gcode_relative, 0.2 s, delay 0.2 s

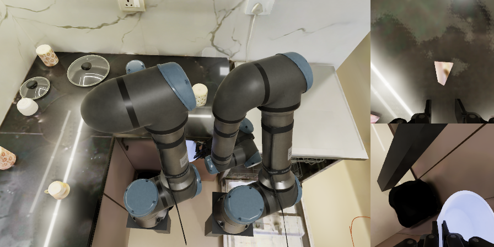R 258 -19 -58, -18 61 -77, 43 76 49, 7. L 466 248 13, 0 0 -100, -82 57 0, 33. Camera -145 17 977, 49 3 -87, 6 -100 1

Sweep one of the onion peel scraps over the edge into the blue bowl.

T1 G91 G1 X0.0 Y0.0 Z0.0 A0.0 B0.0 C0.0 S0.0
T2 G91 G1 X-18.1 Y-26.4 Z-0.5 A-0.1 B0.1 C1.9 S17.8
